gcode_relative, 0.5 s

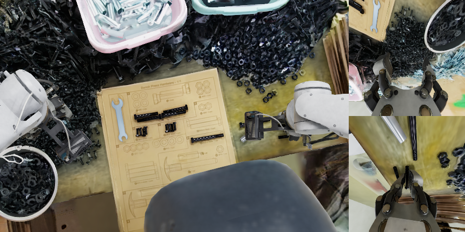R 293 -284 14, -1 -1 -100, 98 -20 0, 8. L 396 275 166, 0 0 -100, -50 86 0, 79. Camera 179 34 1242, 16 -3 -99, -21 -98 0

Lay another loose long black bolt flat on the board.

T1 G91 G1 X0.0 Y0.5 Z21.3 A0.0 B0.0 C0.0 S0.0
T2 G91 G1 X0.0 Y0.0 Z0.0 A0.0 B0.0 C0.0 S79.9
